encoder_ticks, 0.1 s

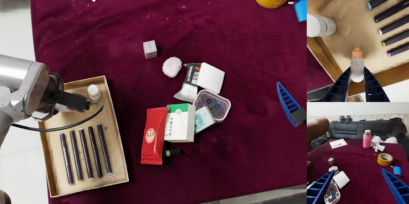R joints 28 -8 -31 -132 97 -51 34, 344 -307 255, 93 28 -24, 29 -96 -3, 102. L joints -59 49 -58 -60 -106 -72 1, 450 280 54, 0 -3 -100, -92 38 -1, 26. Camera 166 64 1010, 24 -5 -97, -20 -98 0
2365,1952,1697,541,3147,1473,2440,102,1379,2600,1383,1362,846,1228,2056,26

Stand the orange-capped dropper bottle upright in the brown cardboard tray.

2365,1952,1697,541,3147,1473,2440,102,1388,2577,1376,1400,840,1247,2072,21
